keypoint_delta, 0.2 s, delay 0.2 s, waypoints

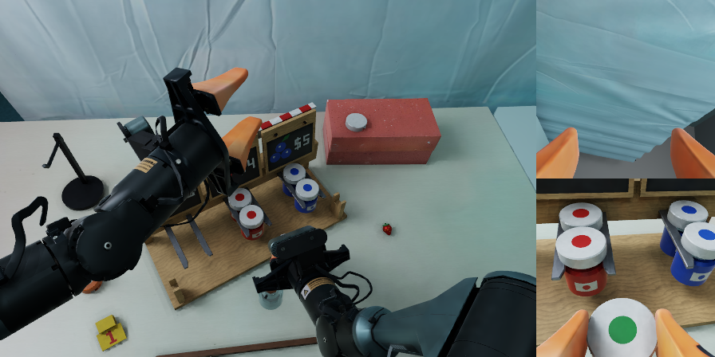R 35 645 330, -29 48 83, 94 -3 35, 46. L -29 320 349, 56 -2 83, -22 -97 13, 63. Camera 746, 0 80 60, 100 0 0

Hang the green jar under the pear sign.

R433501480537497515451499485 L501500499496496503499505501
